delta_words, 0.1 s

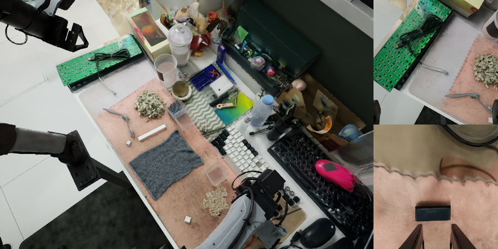R 181 738 -22, 19 94 -27, -70 -7 -71, 25. L -322 477 445, 17 89 42, 92 1 -40, 98. Camera 785, 0 93 37, 100 0 0

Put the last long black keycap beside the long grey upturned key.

R right 3 down 4 near 2 tipaway 0 open 34 L right 0
